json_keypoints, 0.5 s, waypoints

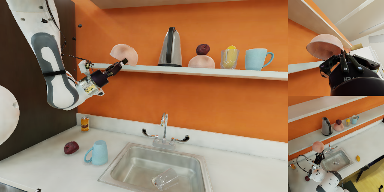R 530 -83 627, 35 -71 61, -83 -54 -15, 7. Camera -90 -349 576, 95 25 -16, 27 -96 5
{"arm": {"points": [488.1, 2.5, 554.2, 541.1, -75.6, 629.5, 518.7, -90.1, 625.4]}}

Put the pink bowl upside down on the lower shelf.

{"arm": {"points": [560.3, -59.8, 560.5, 604.3, -108.4, 661.5, 586.1, -116.7, 663.4]}}
